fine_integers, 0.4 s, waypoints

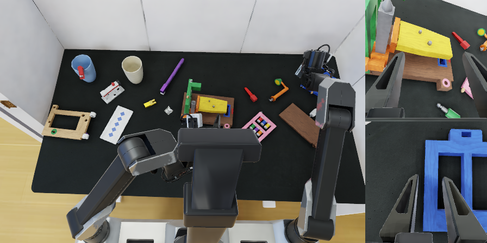R 582 -469 33, 58 -41 -71, -58 -81 0, 31. L 343 -35 126, 92 -26 -30, -13 -91 39, 69. Camera -30 40 968, 39 1 -92, 1 -100 -1
58191,-46858,3264,25749,-8243,10688,3090,34258,-3540,12554,22418,1656,15557,6909

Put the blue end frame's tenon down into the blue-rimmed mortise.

59228,-47578,1852,25821,-8159,10674,2987,34258,-3544,12561,22416,1651,15558,6958
